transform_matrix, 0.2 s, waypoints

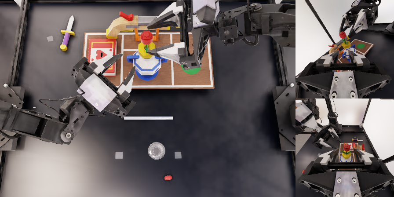R 145 -10 218, 1 93 -36, 100 0 1, 58. L 100 54 180, 80 -55 -25, -61 -73 -32, 37. Camera -131 -2 693, 27 1 -96, 0 -100 -1
right matrix: -0.011 1.000 0.008 0.145 0.365 -0.003 0.931 -0.010 0.931 0.013 -0.365 0.218; gripper: 0.058
left matrix: 0.006 -0.605 0.796 0.100 -0.405 -0.729 -0.551 0.054 0.914 -0.320 -0.249 0.180; gripper: 0.037

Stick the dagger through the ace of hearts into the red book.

right matrix: -0.012 1.000 0.016 0.146 0.356 -0.011 0.935 -0.032 0.935 0.017 -0.355 0.232
left matrix: -0.209 -0.696 0.687 0.123 -0.530 -0.510 -0.678 0.078 0.822 -0.505 -0.262 0.170; gripper: 0.036
